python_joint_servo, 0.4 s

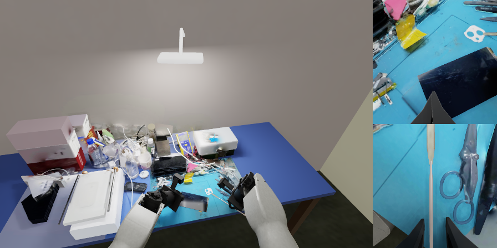R joints -16 0 4 75 70 -40 77, 622 -138 14, 17 20 -97, 79 -61 1, 23. L joints 10 18 -22 -84 5 37 24, 645 102 49, 59 -45 -67, -60 -80 0, 0. Torso joints -240. Base. Camera 155 60 807, 81 2 -59, 2 -100 -1
right.servo_j([-0.277, 0.005, 0.073, 1.305, 1.223, -0.704, 1.347])
right.gripper.move(0.023)
left.servo_j([0.179, 0.319, -0.381, -1.464, 0.083, 0.643, 0.411])
left.gripper.move(0.000)
torso.move(-0.240)
base.move(0.000, 0.000, 0.000)

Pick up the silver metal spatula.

right.servo_j([-0.278, 0.010, 0.073, 1.291, 1.224, -0.699, 1.334])
right.gripper.move(0.024)
left.servo_j([0.201, 0.305, -0.394, -1.424, 0.078, 0.629, 0.412])
